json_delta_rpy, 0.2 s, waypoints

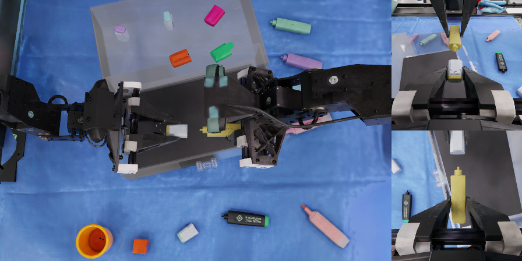R -7 -38 135, -1 46 -89, 100 1 0, 22. L -8 64 125, 0 -96 -28, -100 0 -1, 22. Camera -166 1 782, 23 3 -97, 1 -100 -3

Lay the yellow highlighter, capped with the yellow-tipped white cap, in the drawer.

{"right": {"position": {"x": 0.4, "y": 0.7, "z": -2.3}, "rotation": {"roll": -0.3, "pitch": 0.1, "yaw": -0.1}, "grip": 0.00}, "left": {"position": {"x": 1.9, "y": -0.3, "z": 1.9}, "rotation": {"roll": -0.3, "pitch": 0.2, "yaw": 0.4}, "grip": 0.00}}
